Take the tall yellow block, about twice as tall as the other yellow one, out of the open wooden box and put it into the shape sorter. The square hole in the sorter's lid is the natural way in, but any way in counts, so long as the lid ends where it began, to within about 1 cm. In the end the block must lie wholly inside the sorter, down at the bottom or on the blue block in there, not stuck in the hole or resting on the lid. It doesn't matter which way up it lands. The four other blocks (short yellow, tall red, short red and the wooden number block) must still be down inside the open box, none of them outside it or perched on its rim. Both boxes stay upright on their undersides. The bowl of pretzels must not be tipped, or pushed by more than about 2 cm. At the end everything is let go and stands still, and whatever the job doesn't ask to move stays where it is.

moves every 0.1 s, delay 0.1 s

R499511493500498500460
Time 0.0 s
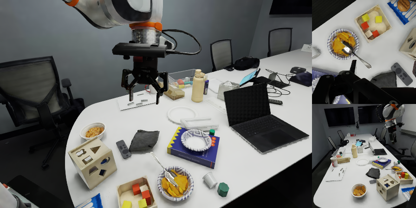C531 R484567360490596474403496523087e410463296

R498523487500496500460
R497535480501493499460
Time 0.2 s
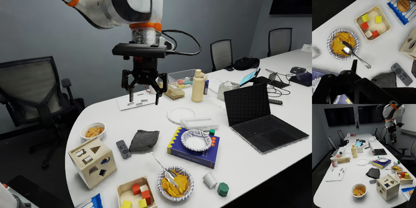C531 R484568359489596474403495523080e410463296

R498542475501491499462
R497543472501490498472
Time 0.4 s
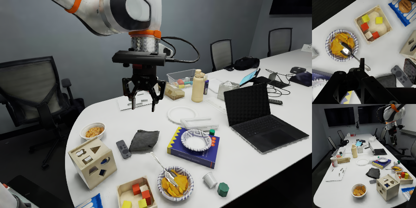C531 R483573357490596474402495520060e410463296

R497543472501490498482
R496542472502490498491
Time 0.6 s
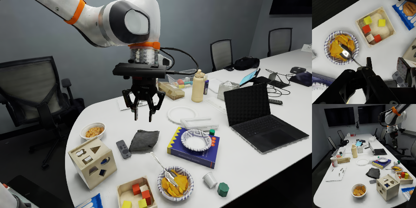C531 R483580354491596473401496516041e411463296

R496541473502490499500
R496541473502490499500
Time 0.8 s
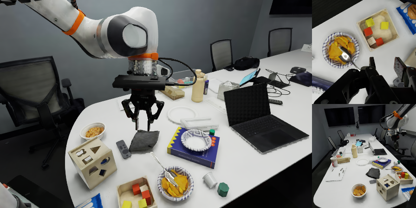C531 R482587350493596473401496512037e411463295

R497541474502490499500
R498542475501490498500
